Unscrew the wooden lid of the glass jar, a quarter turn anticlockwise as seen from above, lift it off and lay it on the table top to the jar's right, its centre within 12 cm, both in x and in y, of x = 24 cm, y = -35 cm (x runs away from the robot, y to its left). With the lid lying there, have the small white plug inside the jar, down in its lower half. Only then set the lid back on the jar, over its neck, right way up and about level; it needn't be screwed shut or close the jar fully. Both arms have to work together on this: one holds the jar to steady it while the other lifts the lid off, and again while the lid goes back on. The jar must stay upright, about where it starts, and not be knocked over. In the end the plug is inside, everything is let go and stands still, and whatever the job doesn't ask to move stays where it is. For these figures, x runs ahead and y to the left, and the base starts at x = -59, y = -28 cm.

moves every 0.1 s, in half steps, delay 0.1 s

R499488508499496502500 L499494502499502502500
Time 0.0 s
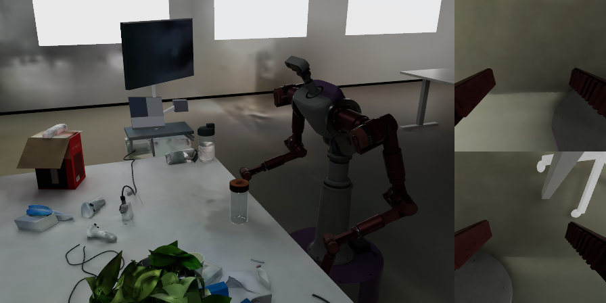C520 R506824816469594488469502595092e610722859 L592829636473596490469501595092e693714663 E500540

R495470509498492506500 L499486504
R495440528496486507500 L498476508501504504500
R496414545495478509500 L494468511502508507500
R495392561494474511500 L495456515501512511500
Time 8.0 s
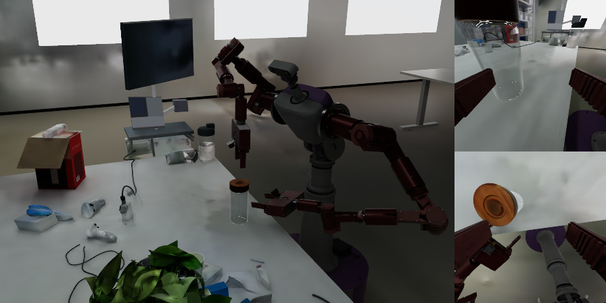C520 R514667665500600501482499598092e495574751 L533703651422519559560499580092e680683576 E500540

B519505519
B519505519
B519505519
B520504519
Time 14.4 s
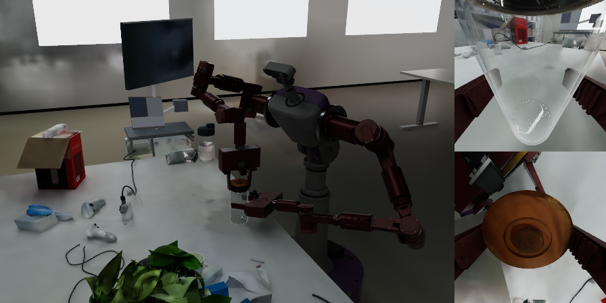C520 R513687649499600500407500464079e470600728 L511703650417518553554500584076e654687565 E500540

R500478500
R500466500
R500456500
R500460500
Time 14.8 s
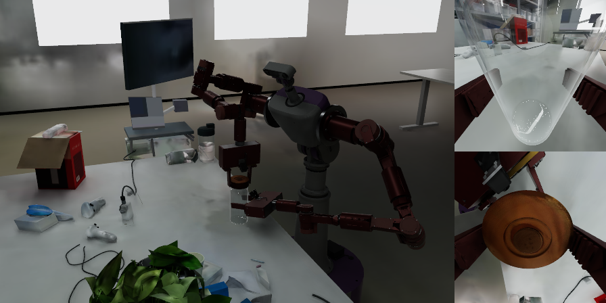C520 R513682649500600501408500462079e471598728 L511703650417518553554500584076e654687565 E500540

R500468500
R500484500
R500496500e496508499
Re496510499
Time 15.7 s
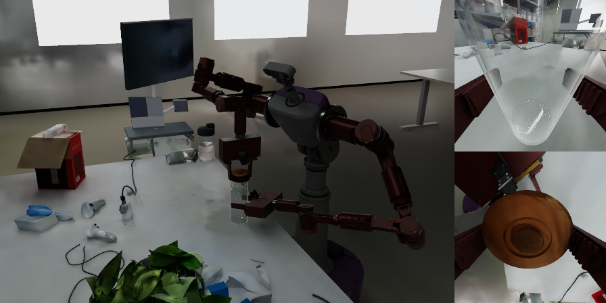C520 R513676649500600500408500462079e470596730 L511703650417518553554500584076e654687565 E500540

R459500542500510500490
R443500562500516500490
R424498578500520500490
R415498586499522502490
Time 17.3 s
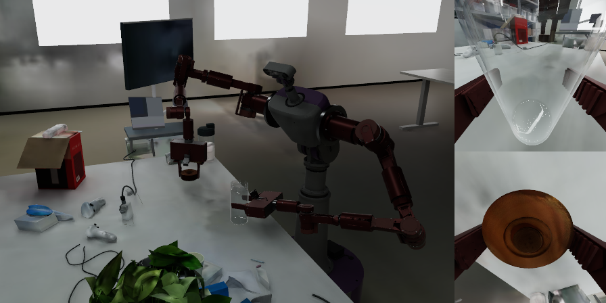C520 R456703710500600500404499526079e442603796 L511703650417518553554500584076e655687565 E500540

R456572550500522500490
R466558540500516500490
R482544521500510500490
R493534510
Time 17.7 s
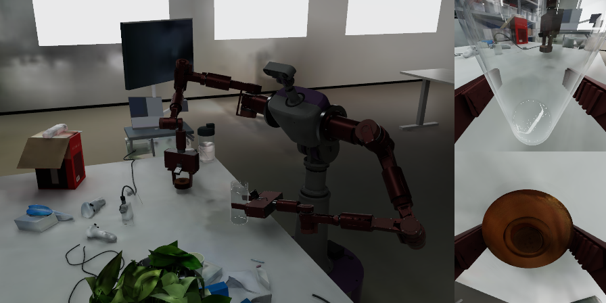C520 R447718719500600500408500540079e441608803 L511703650417518553554500584076e655687565 E500540

R498528503
R499526502
R500514500500500500514
R500504500500500500513
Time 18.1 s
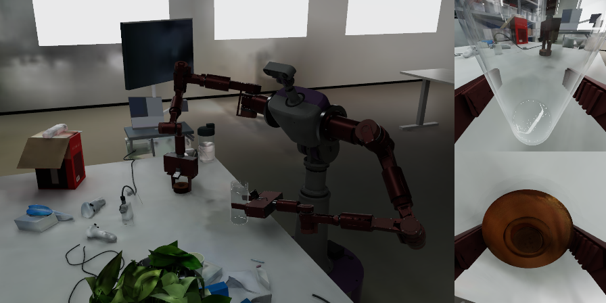C520 R446723720500600500409500541082e440611803 L511703650417518553554500584076e655687565 E500540

R500500500500500500506
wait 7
R500486500
R500472500
R496438502
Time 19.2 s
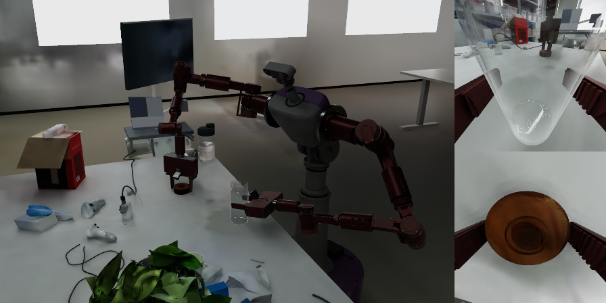C520 R446722720500600500409499541091e441610804 L511703650417518553554500584076e655687566 E500540

R490408503496500502500
R446420513477500511462
R407436526461500516462
R384454536453502520483
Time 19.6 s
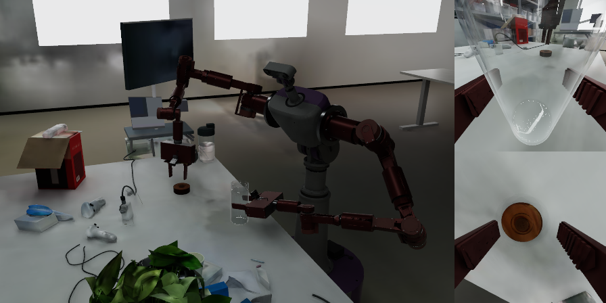C520 R439706720495599489408500540064e445606816 L512703649417518552553500585076e656687566 E500540

R380468538452502522500
R376470540450504520500
R379472540453502520500
R377490526453504520500
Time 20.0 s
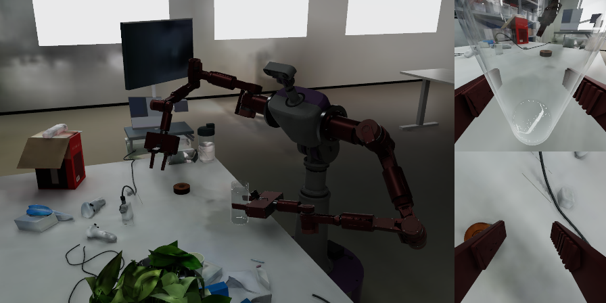C520 R413698727480587455408499538054e456614845 L512703649417518552553500585076e656687566 E500540

R382510512455504517500
R417546484474502508500
R453574459492504501500
R480560459
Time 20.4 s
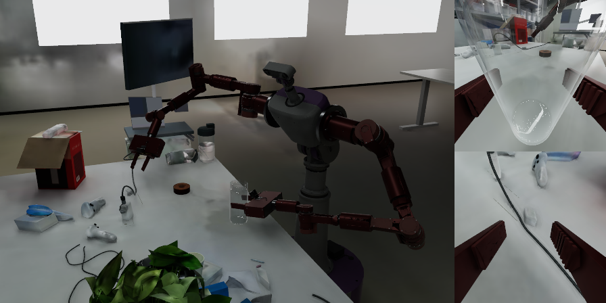C520 R392703729470570435409500542054e461622853 L511703650417518553554500584076e654687565 E500540

R490538473
R498518486
R501506496
hold
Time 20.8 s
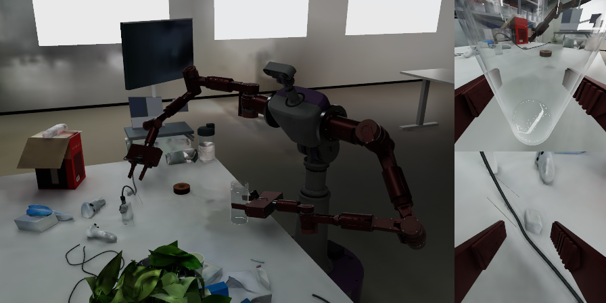C520 R390710723471570435409500541054e455623845 L511703650417518553554500584076e655687566 E500540

hold
hold
R495506494494494501484
R490512490489488505484
R483524485481482506494
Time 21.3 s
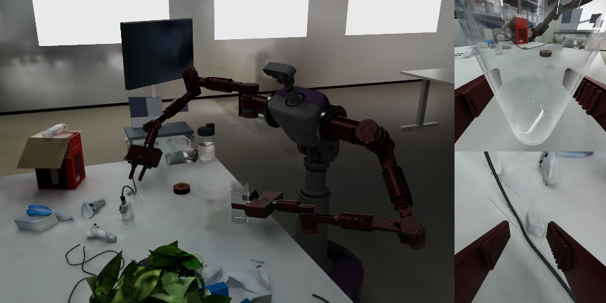C520 R390711721473568432407500536042e455626845 L511703650417518553554500584076e655687566 E500540

R478534479474478505500
R483538483480486500500
R491536486490492497500
R495526484496496499500
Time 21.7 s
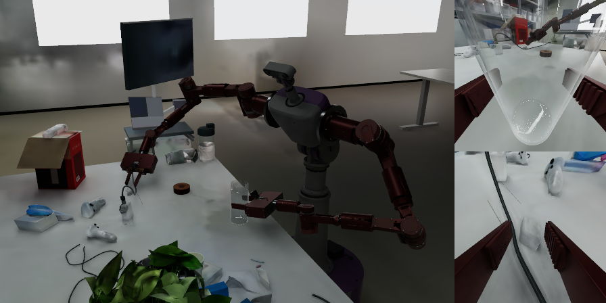C520 R385716717480556420403500524039e454638843 L511703650417518553554500584076e655687566 E500540

R497524483
R499520484
R498518486
R499510492500500500471e501520496
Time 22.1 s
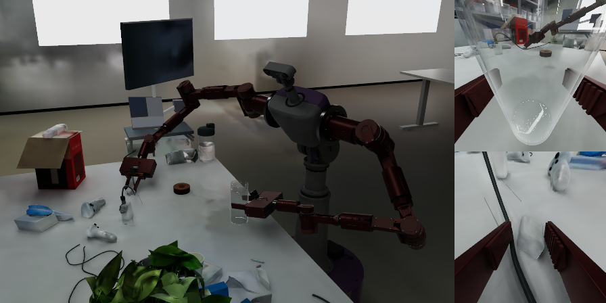C520 R385720714481555419403501523039e452642841 L511703650417518553554500584076e655687566 E500540

R500502497500500500471e503514502
R500504503502498501481
R502502501500498500483
R503500500500500500483
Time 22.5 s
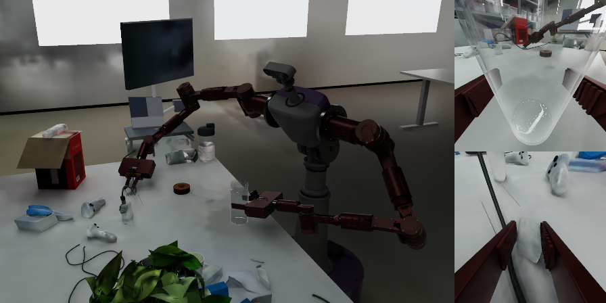C520 R384720712481554418403501523027e452644840 L511703650417518553554500584076e655687566 E500540

R500500500500500500483
hold
hold
hold
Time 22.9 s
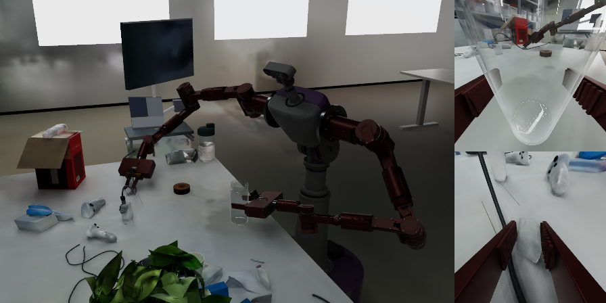C520 R384720712481554418403501523027e452644840 L511703650417518553554500584076e655687566 E500540

hold
R494500501
R486500502499502502490
R490498503499502502514
R497500500500500500513
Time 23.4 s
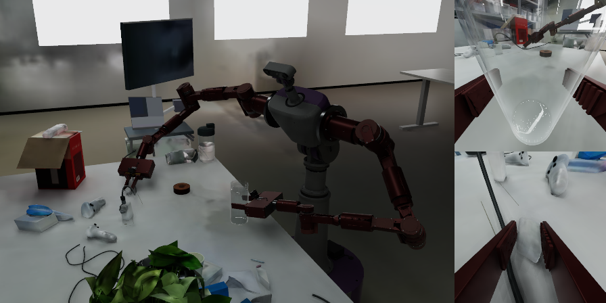C520 R384720713481554418403501523030e452645840 L511703650417518553554500584076e655687566 E500540

R500500500500500500505
hold
hold
hold
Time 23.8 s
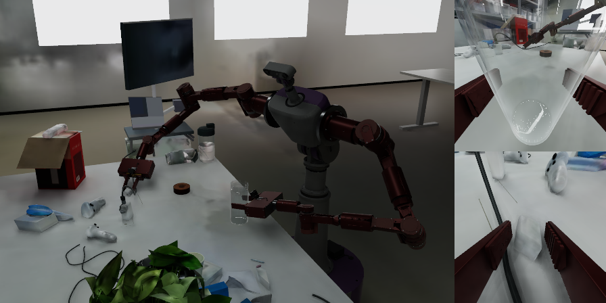C520 R383721713481554418403501523039e452645840 L511703650417518553554500584076e655687566 E500540

R500504500
R502510501
R502508501500500500470
R500502500500500500470
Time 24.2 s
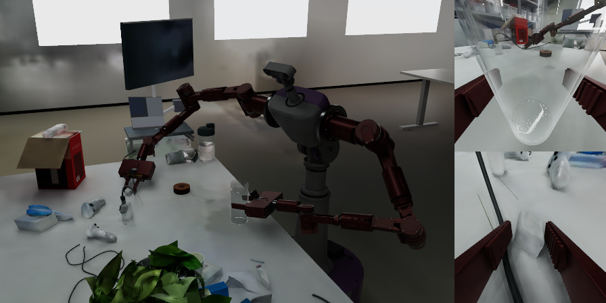C520 R384722713481554418403501523032e452645840 L511703650417518553554500584076e655687566 E500540

R498498499500500500485
R500500500500500500486
R500500500500500500486
R500500500500500500486
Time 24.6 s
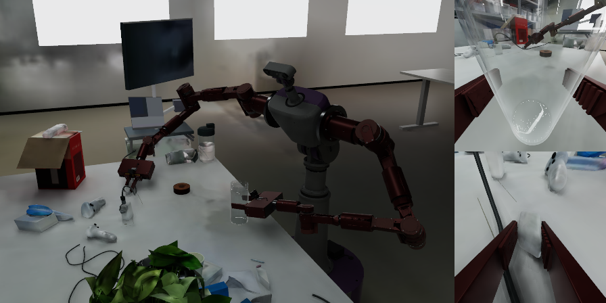C520 R383721713480554418403501524024e452645840 L511703650417518553554500584076e655687566 E500540

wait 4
R500484500
R500470500
R501436508505508494490
R503404520508514489490
R506378522511520488490
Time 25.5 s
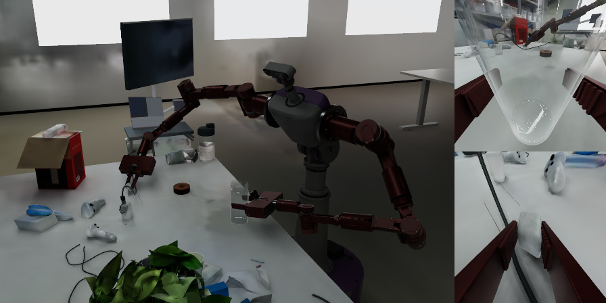C520 R384714715480557421404505528024e453639842 L511703650417518553554500584076e655687566 E500540

R517370520515526483490
R544390495517526480490
R538438486511516488490
R556448474512520487490
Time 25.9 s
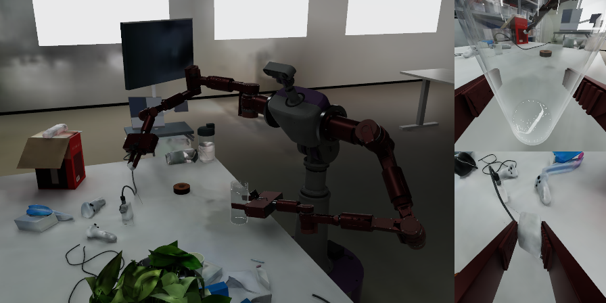C520 R390691717475568431413515546024e455622845 L511703650417518553554500584076e655687565 E500540

R589452456518532476490
R609456438521530478490
R611468432519530477490
R611476432518528476490
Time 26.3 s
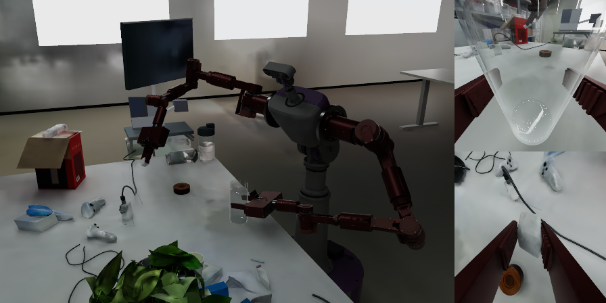C520 R409684709474580446430523568024e452612836 L511703650417518553554500584076e654687565 E500540

R609476431518528476490
R614476432519530474490
R615476430518530476490
R615478430518528476490e497442367
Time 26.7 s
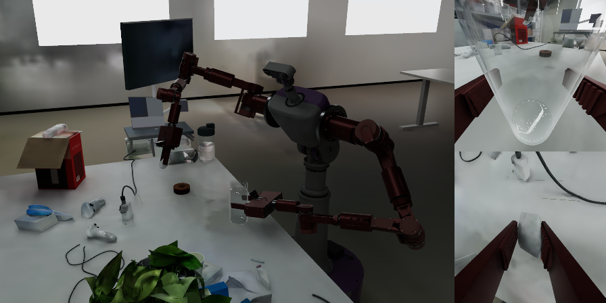C520 R433680695480591464454524585024e446600813 L511703650417518553554500584076e654687565 E500540

R616480431519528474490e507448367
R615478433519530474490
R615478433517530473490
R616480431517530473490
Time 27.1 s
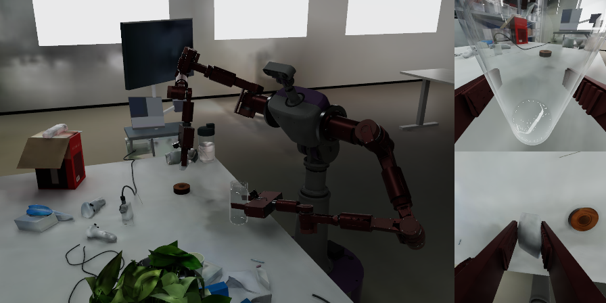C520 R456676681492598480480518596024e447591785 L511703650417518553554500584076e654687565 E500540

R618480432517530473490
R618480432517530473490
R614482435516528475490
R613486436516526477490
